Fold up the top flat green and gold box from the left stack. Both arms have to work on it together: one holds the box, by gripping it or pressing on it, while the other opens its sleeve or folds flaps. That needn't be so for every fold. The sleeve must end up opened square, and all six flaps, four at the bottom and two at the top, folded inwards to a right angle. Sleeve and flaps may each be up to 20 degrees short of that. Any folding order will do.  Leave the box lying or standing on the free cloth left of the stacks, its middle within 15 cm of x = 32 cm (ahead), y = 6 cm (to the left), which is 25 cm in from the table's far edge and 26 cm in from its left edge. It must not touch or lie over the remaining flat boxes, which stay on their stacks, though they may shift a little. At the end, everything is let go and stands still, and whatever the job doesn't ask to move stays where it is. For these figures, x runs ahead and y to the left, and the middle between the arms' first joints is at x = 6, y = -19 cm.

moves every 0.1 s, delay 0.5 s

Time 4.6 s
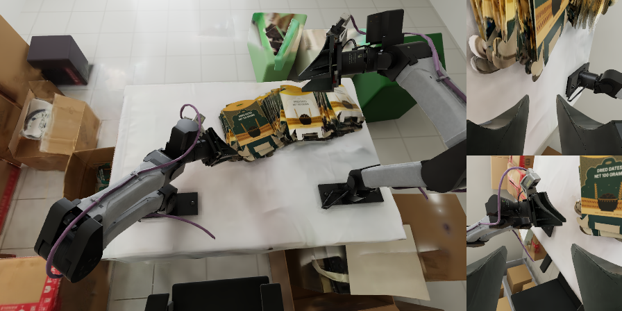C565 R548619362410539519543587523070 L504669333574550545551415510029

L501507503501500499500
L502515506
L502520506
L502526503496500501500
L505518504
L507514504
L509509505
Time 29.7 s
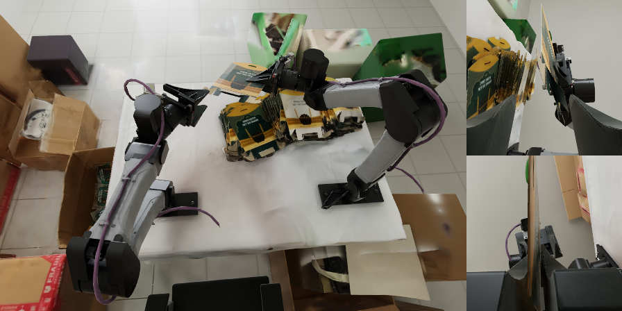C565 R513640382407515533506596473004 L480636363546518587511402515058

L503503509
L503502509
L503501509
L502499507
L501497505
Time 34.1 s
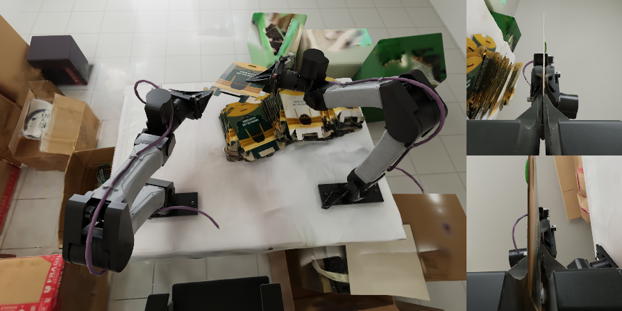C565 R513640382407515533506596473005 L483639370545519588495403523001

R498478507503500502518 L501476505517505521500
R498479507503500501510 L502477505517505522500
R499483506503500501510 L502478504516505522500
R499484505503500501505 L503478504516506522500
R499485505504499501500 L504479503516507523500
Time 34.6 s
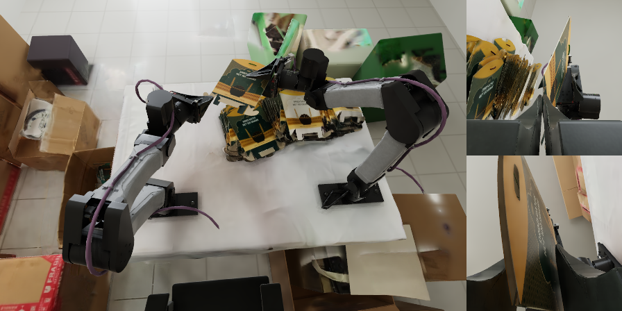C565 R513640382407517533506595470043 L483643369544524586514403520002

R499484505504499502500 L506482501515508523500
R499483506505499502500 L507486499514509524500
R499483506505499502500 L508491498513509525500
R499482506505499502500 L509496497512510527500
R499483506505499502500 L510500496511510528500
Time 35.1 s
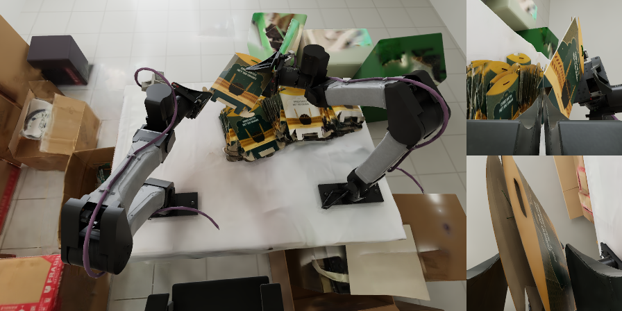C565 R513638382407518533507595469057 L482638371542522588542409503001

R499482506505499502500 L509503496510510529500
R499484505505499502500 L510502496510511528500
R501494502 L508493499513509525500
R503502501 L506486502515507523500
R502502501 L504484503515506522500
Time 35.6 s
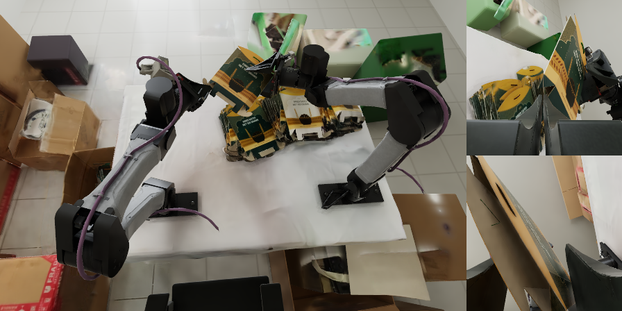C565 R513638382407518533507595469058 L483632371540519590565425487001

R501502500 L503483504514505522500
R501502500 L503485503514505522500
R501502500 L504488502513505523500
R501503500 L504491500512505523500
R501502500 L504494500512506524500
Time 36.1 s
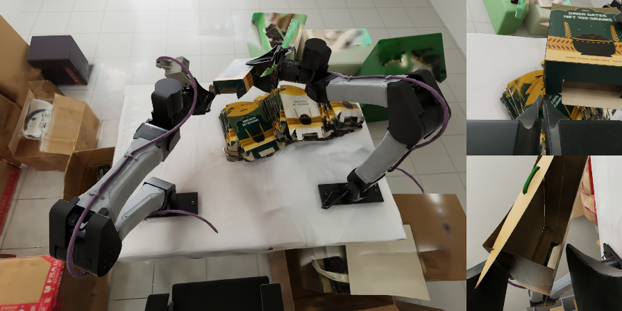C565 R512633384406514532505596473059 L487636369544524586584455469002

R500503499499501500493 L503498499508504517500
R500504499499501500493 L502502500503503511500
R500505498499500500482 L502504500500502507500
R500507498498500500485 L502504500499501504500
R500506498498500501491 L501504500499501504500
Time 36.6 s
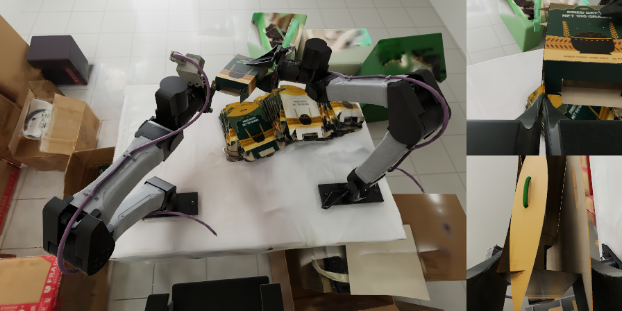C565 R513634384406514532506596474059 L489631369543520588590486459001

R500507498498500500491 L501505500498501504500
R500507499498500500491 L501504500498501503500
R500507499 L501504501
R500507498 L501504501
R500507498 L501504500
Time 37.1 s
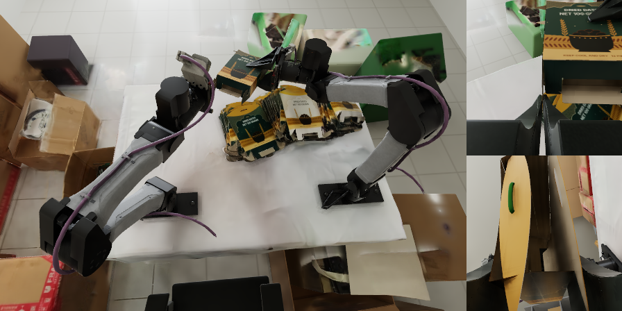C565 R513634384406514532506597474048 L489629368543518588590494457001

R500506498 L501503500
R499505498
R499504498
R499503498
R499503499
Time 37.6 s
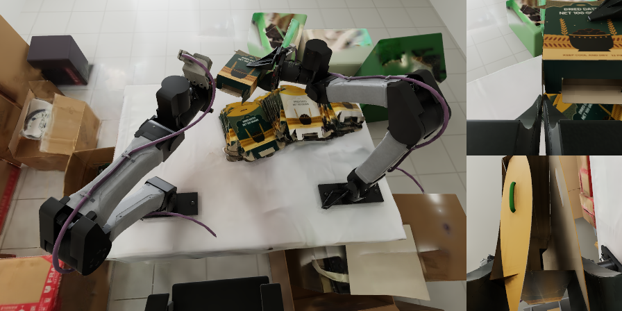C565 R513634384407514533505597475047 L490630369543520588590495457002

R499502499
R499502499
R499502499
R499502499
R499501499
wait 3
R499500499500500500504 L500499500501500500515
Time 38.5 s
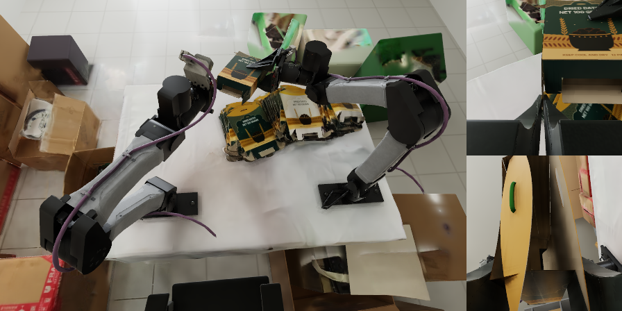C565 R513635384407514533505596474047 L490631368543521588590495457002

L500499500501500500515
L500498500500500498511
R501500502 L500494500501499495500
R501501503 L500492500501499494500
R501501502 L499492499501499495500
R500501502 L497492493500499495500
R500501502 L495493487500499496500
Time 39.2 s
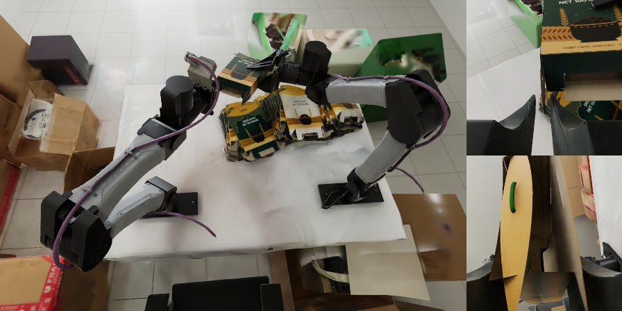C565 R513635383406514532505596471047 L490634369543526586589500455015

R501501502 L490494477497498493500
L486495472495497489500
L488490478496498490500
L493486487498499493500
L500476498495495498494
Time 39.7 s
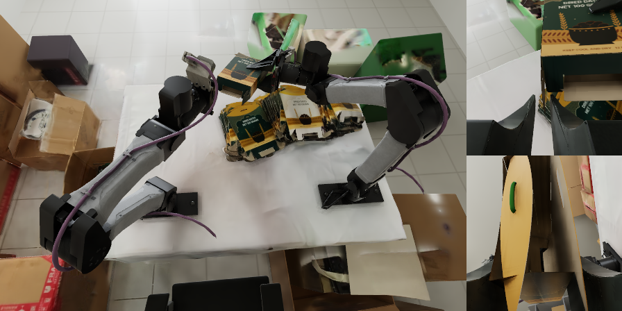C565 R513635383406514532505596472047 L489631367544523587590498456016

L506462506492492500494
L506454511495490500492
L511458515495493500494
L515466516494496501495
L519468516494500501500
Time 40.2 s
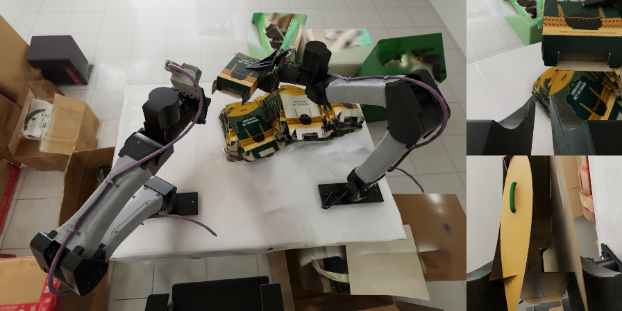C565 R513635384406514532505596473047 L485629357544526586590489458014

L513477511497500500500
L513488510497501500500
L514491508498501500504
L516494509498502500500
L514496508498502500500
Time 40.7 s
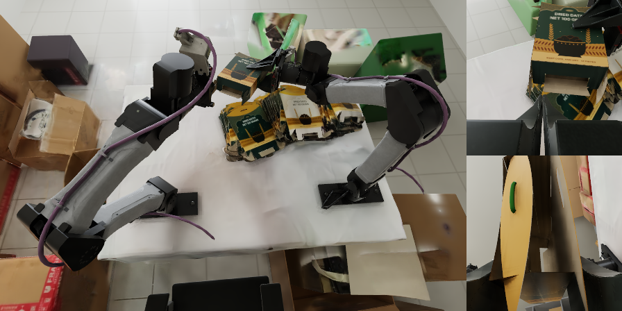C565 R513635384407514532505596473047 L492616363539538584592488463000

L512495507
L511493506499501500500
L511493506499501500500
L511493506499501499500
L510494506499502499500
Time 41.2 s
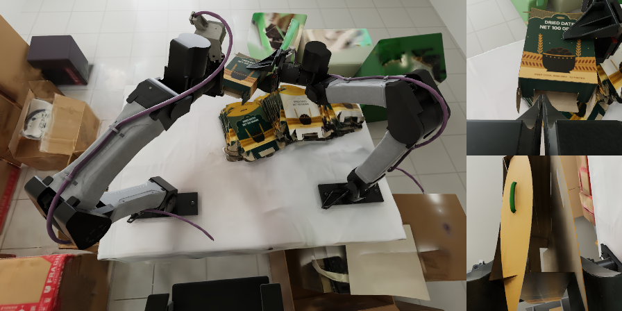C565 R513636384407514532505596473047 L496616366540543581591488462000

L508494504
L506493503
L505492502
L504491502
L504491502
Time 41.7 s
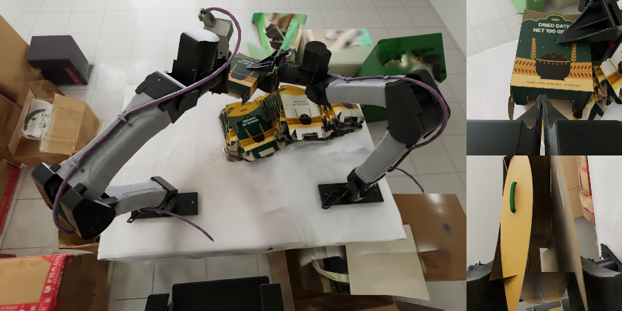C565 R513636384407514532505596473047 L500617368540546579591488461000

L504492501
L503495501
L502498500
L502499500
hold
hold
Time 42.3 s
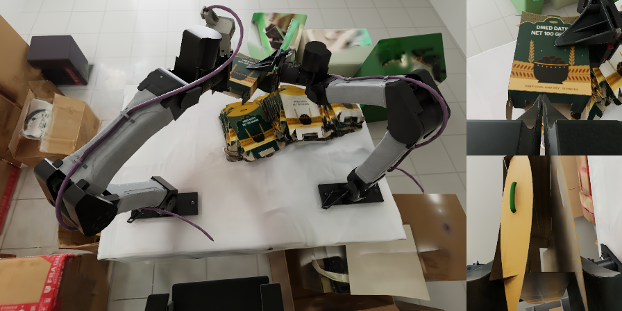C565 R513636384407514532505596473047 L501616369541545579591488460000

hold
hold
L502501498503502500500
L504502497506505500500
L504512497505505500500
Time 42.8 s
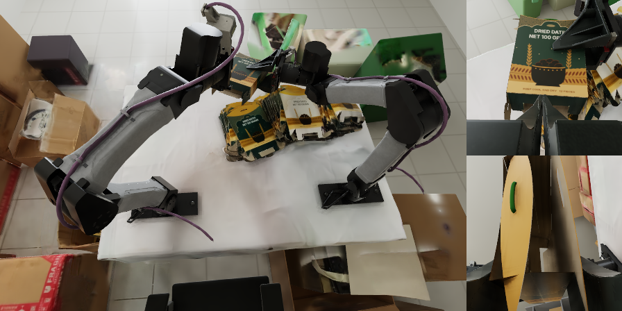C565 R513636384407514532505596473047 L501615369542545579591487460000

L501524496502504502500
L500531496501503503500
L500532495500502503500
L499530494500502503500
L498526495501501503500
L498521497
R499498500 L498520499499501503500
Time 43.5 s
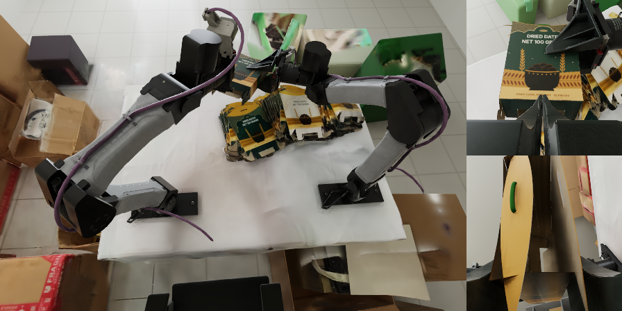C565 R513636384407514532505596473047 L504618370546540579589486456000

R499498500 L497516500499500503500
R499497499 L497514501499500503500
R500497499 L497514501499500503500
R500497499 L497514500499500503500
R499498499 L497514500499500503500
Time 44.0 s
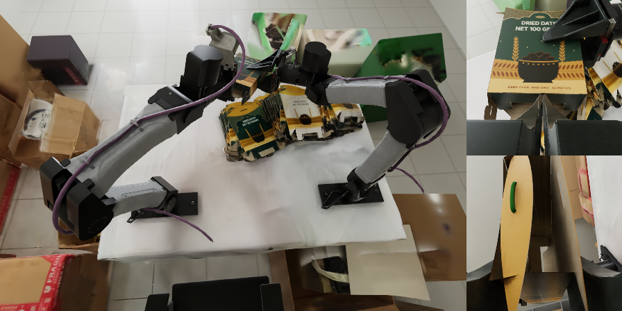C565 R513636384407515534506596473047 L505624369547539579588486454000

R499498499 L497514500499500504500
R500498500 L490511487499501504500
R500498500 L483508474499501503500
R499498500 L481499469
R499498501 L478487469503500499500
R500498502 L474489469
R500498502 L475494472
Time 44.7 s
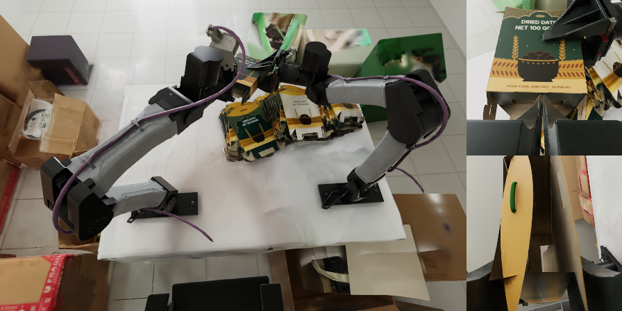C565 R513636384407515534505596473047 L504626368547540579588487454000

R500498502 L469497488502494500500
R500498502 L463502502501489500500
R500498502 L463508508500488501500
R500498501 L465510515500488502500
R499498501 L467510521500489501500
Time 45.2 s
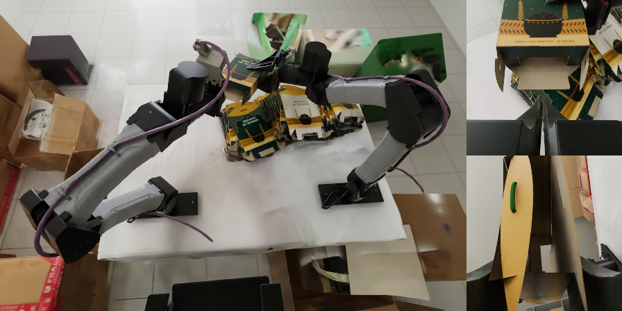C565 R513636384407515533506596473047 L496624355548541578587488453000

L474508519500491501500
L487508524500495501500
L497511532499497501500
L498513526498498502500
L505510520498500502500
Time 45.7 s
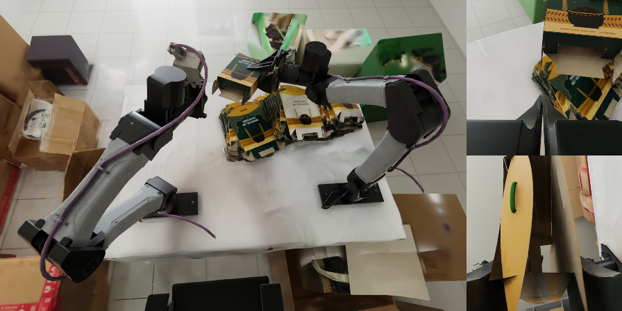C565 R513636384407515533505596473047 L481625359534539585594488468000

L512502518501502501500
L521497509502505500500
L527493497502507500500
L529486490503508499500
L525484491503507499500
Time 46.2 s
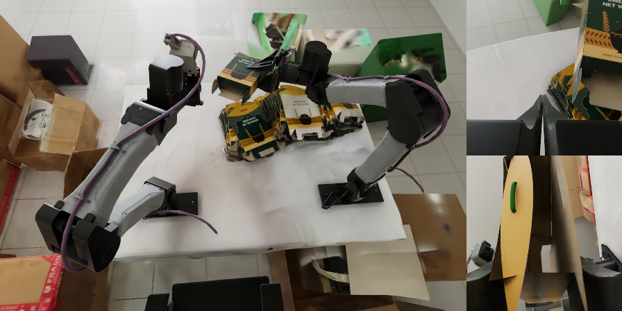C565 R513635384407514533505596473047 L480630370529542586596488473000

L517484495503504499500
L514486499503502499500
L513488501503501499500
L516488500502503498500
L515487500502504497500
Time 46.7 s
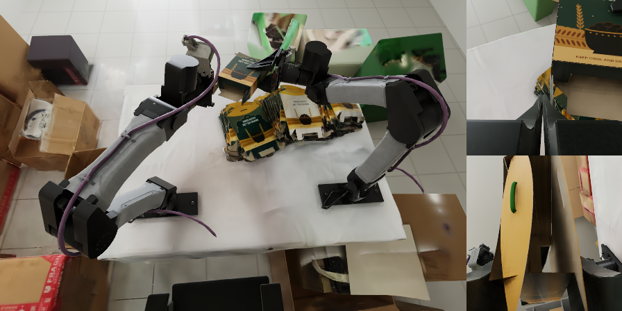C565 R513635384407514533505596473047 L491632369539543581592488462000

R499500498 L517487501502505496500
R499500498 L518488502502505496500
R499500497 L520489503502506496500
R498500496 L520488501502506496500
R497500494 L519489500501506495500
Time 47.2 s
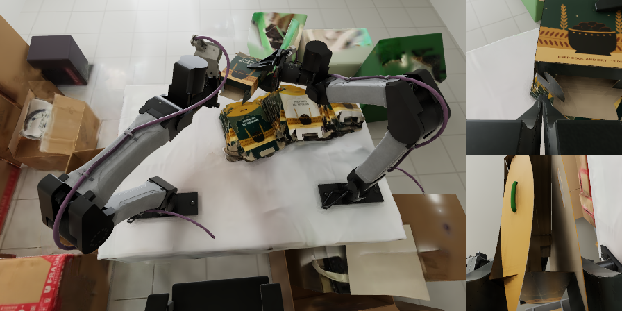C565 R514636385407515534505596473047 L492632369536544582593492463000

R497499493499497501500 L519489500501507495500
R497499493499497501500 L519489500501507494500
R497500493499496501500 L520489499501508494500
R496499492499496501500 L519488497501508494500
R496499491499496501500 L519488497501508494500
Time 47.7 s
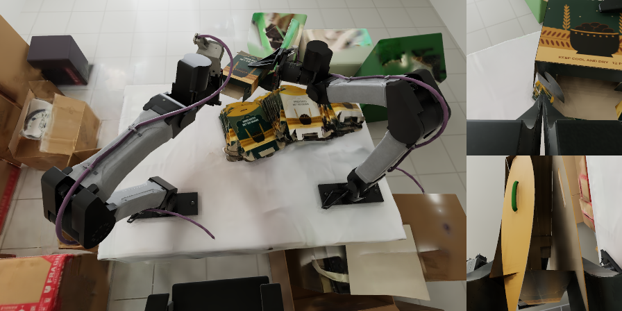C565 R514636386408515537505596474047 L493632371534544583594493465000

R496499491499496501500 L519488497501508494500
R496500491499496501500 L519488497501508494500
R496499491499496501500 L519488497501508494500
R496500492499496501500 L519488497501508494500
R496500492499496501500 L519488497501508494500
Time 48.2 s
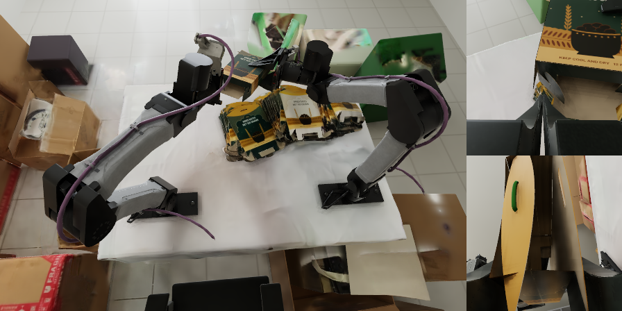C565 R515636387408515537505596474047 L493632372533544584594494466000

R496500493499497500500 L519488496501508494500
R497501494499497500500 L519488496501508494500
R497501494 L519488496501508494500
R497501495 L518489496501508494500
R497501495 L519489496501508494500
R497501495 L518489496501508494500
R497501495 L518489496501508494500
R497501495 L518489496501508494500
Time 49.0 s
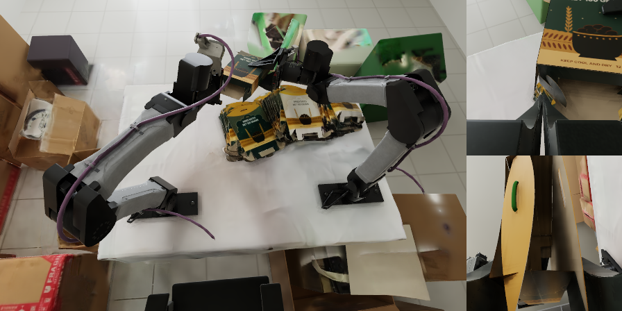C565 R514635386408514536505596473047 L493632372533543584594494466000

R497501495 L518489496501508494500
R497501495 L518489496501508494500
R497501495 L518489496501508494500
R497501495 L518489496501508494500
R497501495 L500500500500500500500
R497501495
R497501495
R499501498 L503499499
L504499499
R501501501 L504499499
R501501502 L504499499
R501501502 L503499499
R501501502 L503499499
R501501502 L499498492
R501501502 L496497486
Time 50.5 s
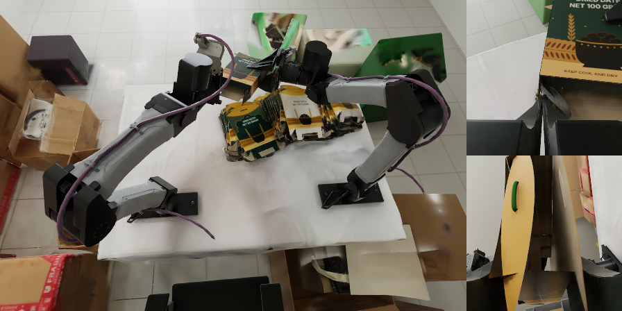C565 R513635384407514533505596473047 L492632373532543584594495467000

R501501502 L492494481499503494500
R502501505 L489492479499504489500
R504502508500504499500 L490485484499502491500
R505503510500505499500 L492481490498500495500
R505502511500505499500 L497485500499498500500
R505502510500504500500 L503484508502497500500
R504502508500504500500 L504493511502496502500
R503502506 L504498512502496502500
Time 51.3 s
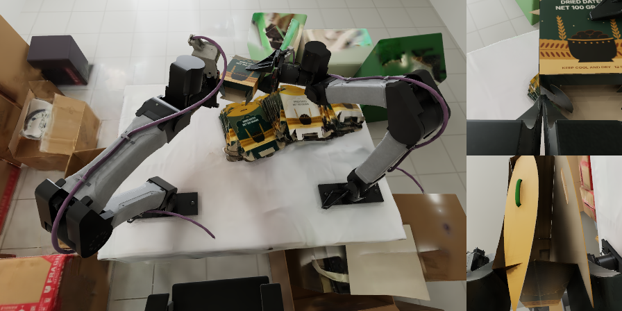C565 R512635381405514529506596473046 L493628366543540581590486459000

R502502505 L501497513502495502500
R502501503 L495496511502494502500
R502501502 L493495511503493502500
R502501502 L493494512503493502500
R502502501 L493495513503493502500
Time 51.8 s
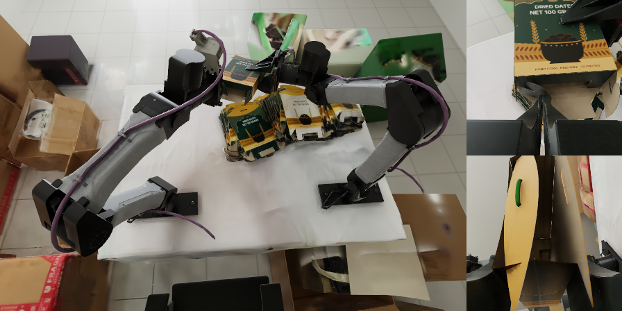C565 R512635382406514531506596473046 L499627366549542576587482454000

R501502500 L492496514503493503500
R500503499 L491496513503493503500
R500503499 L490497513503492503500
R499503498 L489496511503492503500
R499503497 L488496509503492503500
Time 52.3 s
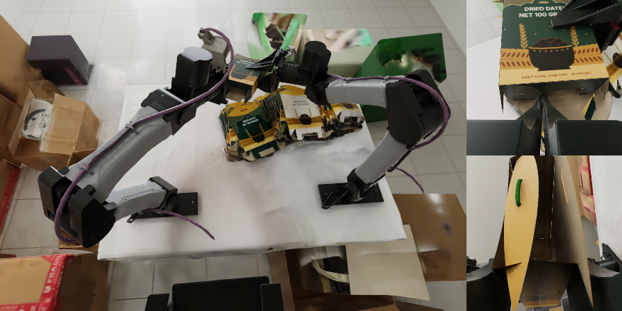C565 R513635383406514533505596473046 L502627368550542576586482453000

R498503496 L487495509503492503500
R498502496 L487495509503492503500
R499503497 L487495509503492503500
R499503498 L487495509503492503500
R500503498 L488495508503493502500
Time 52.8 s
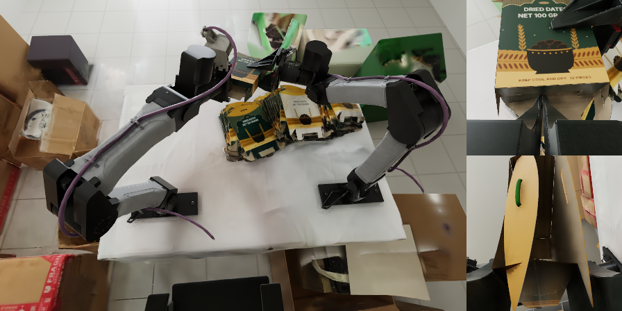C565 R513635385407514534504596473046 L503628370550542575586482453000

R500503498 L488496507503493502500
R500503497 L489497506502494502500
R500503497 L491497505502495502500
R500503497 L494497503502497501500
R500502497 L496498501
R500502498 L498498500
R499501498
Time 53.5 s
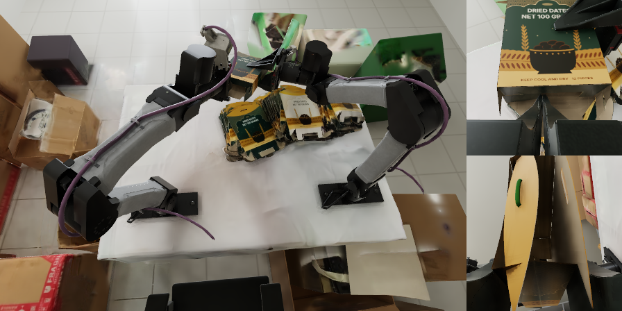C565 R513635385407514535504596473046 L502627371548542577588483455000

R499501498
R499501498
R499501499500499499504
hold
hold
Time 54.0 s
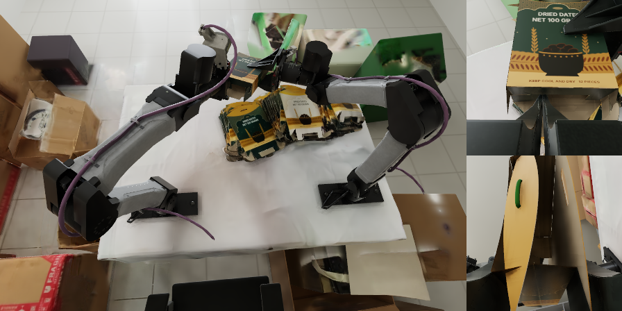C565 R514635385407514535504596473046 L500627372545542579589484457000

hold
hold
hold
hold
hold
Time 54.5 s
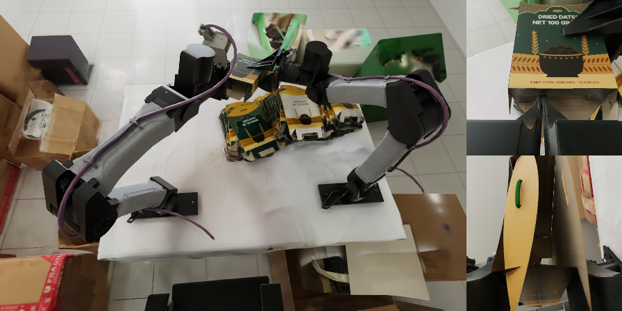C565 R514635384407514534505596472046 L500626371545541579589485457000

R499498500
R499498500
R499498500
R499498500 L493497487498499501500
R499498500 L485493475497497501500
